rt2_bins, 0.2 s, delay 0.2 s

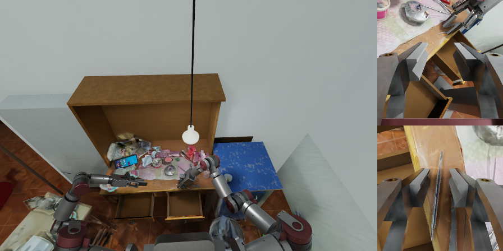R 447 22 26, 11 42 -90, 97 -26 0, 26. L 408 245 160, 18 -76 -62, -70 -55 46, 35. Camera -90 -4 1200, 68 -4 -73, -5 -100 1

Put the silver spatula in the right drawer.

0 126 128 127 128 128 128 172 128 128 128 128 128 128 142
